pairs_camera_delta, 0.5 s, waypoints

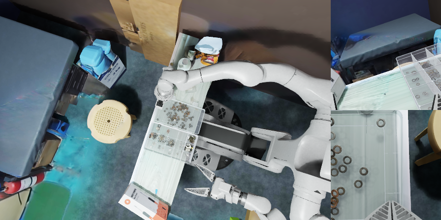R -20 -53 1268, -9 25 97, -95 -31 0, 0. L 131 339 1091, -88 -26 41, 42 -82 38, 119. Camera 1278, 0 -10 -99

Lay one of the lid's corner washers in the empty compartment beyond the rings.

R: position x=+14 y=+3 z=+0 rotation rx=+0.3 ry=+0.7 rz=+0.5
